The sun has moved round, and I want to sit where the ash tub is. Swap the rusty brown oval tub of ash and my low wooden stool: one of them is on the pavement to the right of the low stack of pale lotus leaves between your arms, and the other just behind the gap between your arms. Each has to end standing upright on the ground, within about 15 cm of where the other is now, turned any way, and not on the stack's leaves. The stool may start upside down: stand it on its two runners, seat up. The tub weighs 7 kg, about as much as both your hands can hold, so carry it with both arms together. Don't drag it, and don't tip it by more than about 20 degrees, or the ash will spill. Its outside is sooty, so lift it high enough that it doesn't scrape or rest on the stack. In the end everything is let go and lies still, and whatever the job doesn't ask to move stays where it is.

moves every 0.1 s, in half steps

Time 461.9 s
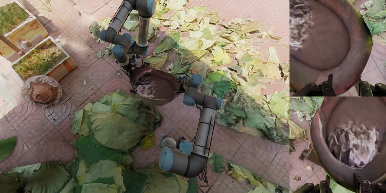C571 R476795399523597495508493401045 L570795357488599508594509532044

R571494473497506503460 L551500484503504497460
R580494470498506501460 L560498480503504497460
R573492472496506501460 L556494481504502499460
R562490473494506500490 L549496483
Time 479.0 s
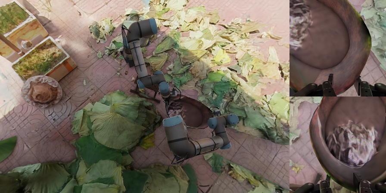C571 R554848355521598493501492400044 L646849307490599509596508526043

R500508492 L504520501
R500510492 L504518501
R500510492494500498490 L504518501
R500510492 L506518502498500499490
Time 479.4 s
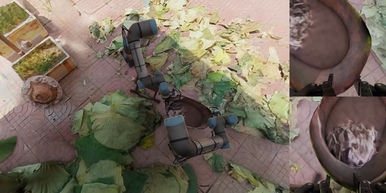C571 R554851355520598492501492400044 L646852307489599508596509526043

R500510494 L506518502
R502510492 L506520502
R504510493496500501490 L504520501
R505510491 L501520502
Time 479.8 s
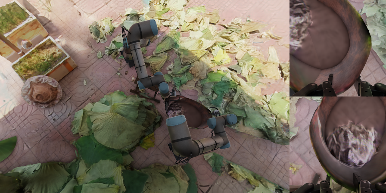C571 R554853355520598491501491400044 L646854307488599508596509526043

R507510492 L501520502
R507510490494502500490 L499518504498502499490
R507508490 L499518504
R507506492494502498490 L499518504
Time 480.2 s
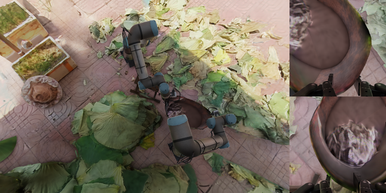C571 R554856355519598491501490400044 L646857307489599507596509525043

R505502491 L501514504
R503500490 L501512504
R503496490 L503510503
R503496490 L503510503
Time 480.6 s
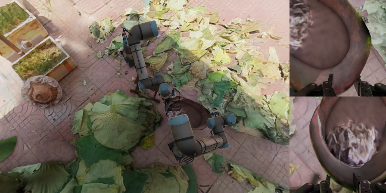C571 R554858355519598490501490401044 L646859307488599506596510525043

R501496490 L504508501
R500496492 L504508501
R500496492 L506508502
R500496492 L506508502
